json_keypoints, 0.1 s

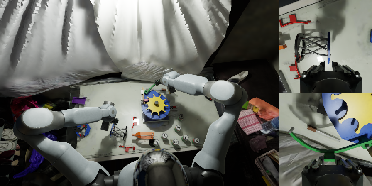R 652 -131 161, 46 17 -87, -34 94 0, 30. L 374 207 108, 9 2 -100, 29 96 5, 19. Camera 14 46 1230, 46 -3 -89, -8 -100 0
{"right": {"points": [596.6, -150.7, 265.9, 660.6, -154.1, 161.4, 643.5, -107.1, 161.4]}, "left": {"points": [362.3, 204.8, 227.3, 379.2, 225.8, 108.8, 367.8, 188.3, 107.0]}}

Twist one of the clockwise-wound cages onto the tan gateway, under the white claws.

{"right": {"points": [577.3, -149.6, 266.0, 637.1, -147.8, 161.5, 633.1, -128.2, 161.4]}, "left": {"points": [362.4, 204.8, 227.3, 379.3, 226.1, 108.8, 367.7, 187.9, 107.0]}}
